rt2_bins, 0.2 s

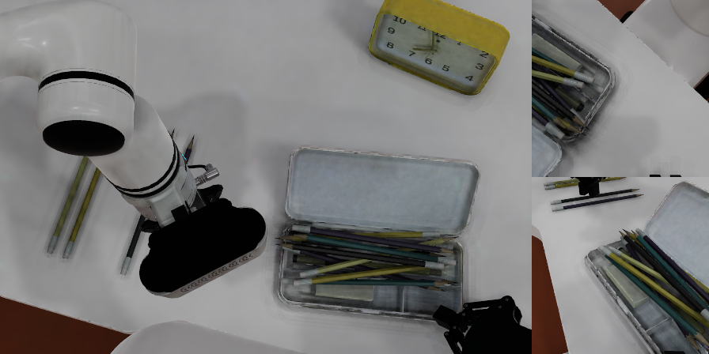R 249 -151 25, 29 69 -67, 92 -39 0, 0. L 266 125 54, -1 -10 -99, -68 73 -7, 10. Camera 109 9 752, 32 8 -94, 25 -97 0

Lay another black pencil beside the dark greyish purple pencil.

0 128 128 128 128 128 128 255 134 79 129 125 123 175 213
